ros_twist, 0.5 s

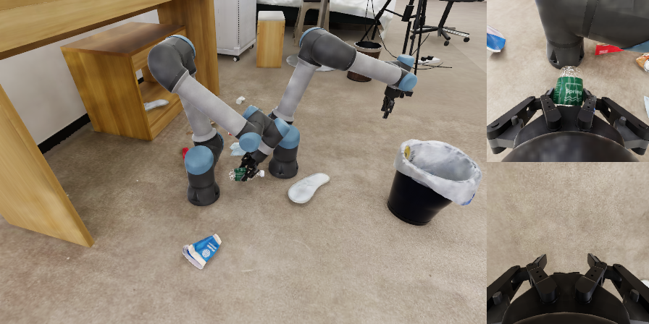R 0 -832 182, 1 3 -100, -75 67 2, 85. L -30 32 86, 14 57 -81, 97 -23 0, 59. Camera -853 399 885, 71 -32 -63, -41 -91 0

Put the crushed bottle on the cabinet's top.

right_twist: {linear: {x: 0.000, y: 0.000, z: 0.000}, angular: {x: 0.00, y: 0.00, z: 0.00}}
right_gripper: {position: 0.085}
left_twist: {linear: {x: 0.004, y: -0.020, z: 0.019}, angular: {x: -0.04, y: 0.00, z: 0.27}}
left_gripper: {position: 0.020}
